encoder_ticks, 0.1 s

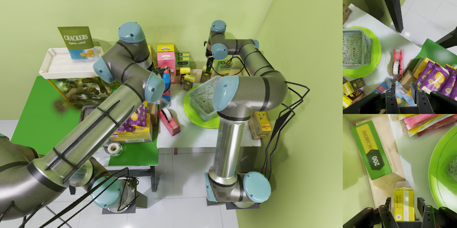R joints 86 -54 74 -110 -90 -77, 727 -218 120, 1 0 -100, -96 28 -1, 56. L joints 51 -101 99 -95 -94 -73, 414 113 343, 3 -12 -99, -54 83 -12, 35. Camera -83 43 1013, 48 -1 -88, -3 -100 -1
3030,1433,2885,798,1022,1168,56,2626,904,3179,967,976,1223,35

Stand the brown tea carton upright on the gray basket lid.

3029,1438,2885,797,1024,1167,18,2626,904,3179,967,976,1223,35
